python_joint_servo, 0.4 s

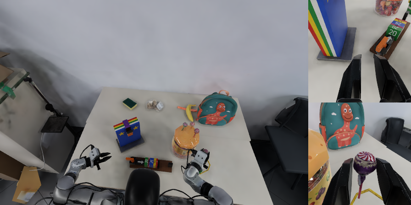R joints -48 -105 68 -43 84 -29 -80, 291 -310 205, 81 -57 -13, -56 -82 11, 26. L joints -50 106 -88 3 -91 -40 -56, 250 228 128, 52 -78 -36, -83 -56 3, 15. Camera -78 -38 1030, 64 3 -77, 8 -100 3
right.servo_j([-0.843, -1.825, 1.188, -0.755, 1.459, -0.508, -1.395])
right.gripper.move(0.026)
left.servo_j([-0.876, 1.851, -1.542, 0.051, -1.580, -0.698, -0.981])
left.gripper.move(0.015)

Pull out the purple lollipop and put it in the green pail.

right.servo_j([-0.807, -1.796, 1.227, -0.761, 1.512, -0.537, -1.391])
right.gripper.move(0.024)
